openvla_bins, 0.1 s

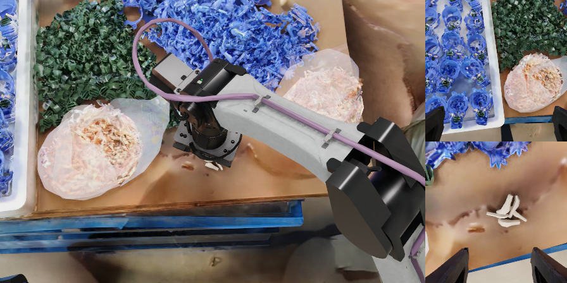R -9 17 830, -4 35 94, 94 34 -9, 50. L -350 -71 608, 0 -15 99, 100 1 0, 90. Camera 854, 0 -36 -93

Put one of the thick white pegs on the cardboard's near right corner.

128 128 128 128 128 128 139 128 128 128 128 128 128 255
